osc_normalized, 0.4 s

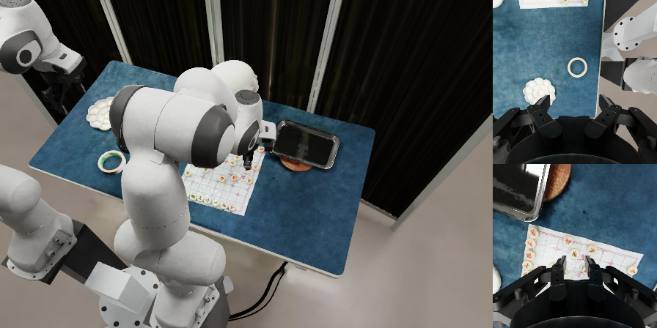R 447 -276 78, 0 -1 -100, -95 -30 0, 34. L 328 247 315, -2 0 -100, -100 -1 2, 85. Camera -184 -503 1134, 50 18 -85, 34 -94 0

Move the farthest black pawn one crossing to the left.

[0.006, -0.001, -0.085, 0.007, 0.011, 0.027, 0.19, 0.000, 0.000, 0.000, 0.000, 0.000, 0.000, -1.00]
